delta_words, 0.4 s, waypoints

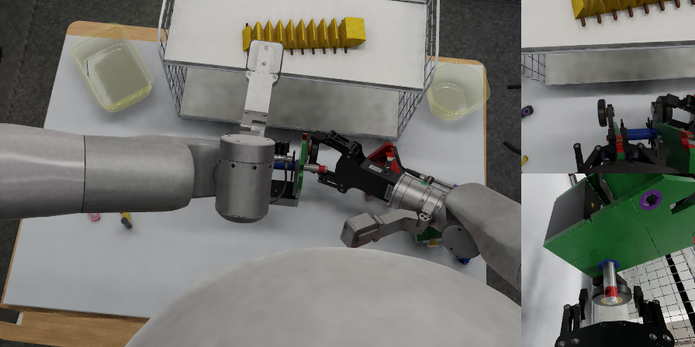R 94 939 349, -83 21 51, 7 -87 49, 56. L -3 854 337, 5 86 51, 99 0 -11, 6. Camera 1021, 0 95 32, 100 0 0

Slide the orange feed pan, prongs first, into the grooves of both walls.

R right 71 up 6 near 70 tipaway 0 open 1 L down 5 near 1 tipaway 0 close 6
